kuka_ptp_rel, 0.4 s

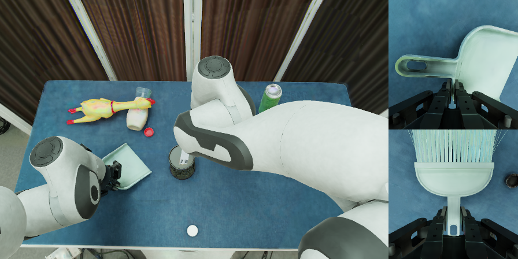R joints -6 28 27 -119 -15 143 45, 547 -35 74, -2 5 -100, -87 -49 -1, 19. L joints 14 3 -17 -161 -21 162 -84, 364 230 46, -2 -13 -99, 84 -55 6, 5. Camera 221 -31 873, 38 3 -93, 4 -100 -1

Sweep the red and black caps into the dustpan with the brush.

R: PTP_REL {A1 -8.55, A2 -2.82, A3 4.42, A4 -4.31, A5 1.85, A6 -1.56, A7 -20.90}
R: GRIP(0.1)
L: PTP_REL {A1 -0.10, A2 1.85, A3 0.34, A4 0.37, A5 1.34, A6 1.33, A7 -1.37}
L: GRIP(0.2)
